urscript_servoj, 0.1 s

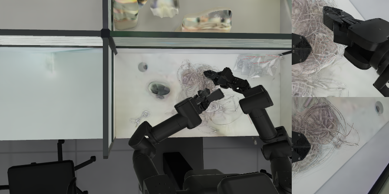R joints -18 -30 28 -105 -2 56 41, 496 -109 42, 36 51 -78, 82 -57 0, 0. L joints -25 14 -52 -109 32 71 8, 389 -112 42, 36 -51 -78, -82 -58 0, 0. Camera 378 314 1162, -2 -6 -100, -1 -100 6
servoj([-0.3204, -0.5228, 0.4942, -1.8257, -0.0360, 0.9701, 0.7242]) # right
rq_move(255) # right
servoj([-0.4342, 0.2458, -0.9090, -1.9092, 0.5530, 1.2463, 0.1325]) # left
rq_move(255) # left

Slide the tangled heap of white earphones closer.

servoj([-0.2540, -0.5748, 0.4639, -1.8762, -0.0520, 0.9442, 0.7356]) # right
servoj([-0.4288, 0.2957, -0.9406, -1.9464, 0.5809, 1.2349, 0.1327]) # left
